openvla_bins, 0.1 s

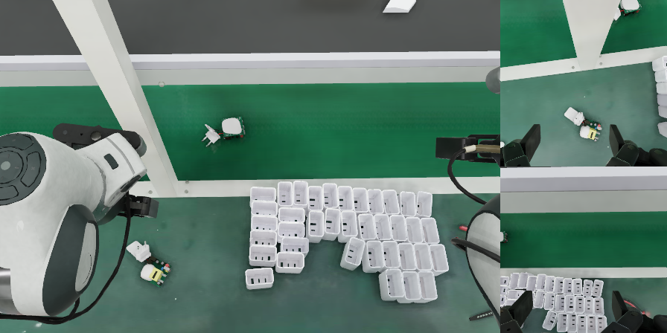R 318 -28 628, -1 -7 100, 100 0 1, 89. L -215 69 740, 1 19 98, 99 12 -3, 79. Camera 951, 0 -41 -91

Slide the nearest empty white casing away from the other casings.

128 128 128 128 128 128 255 140 136 139 122 129 131 227
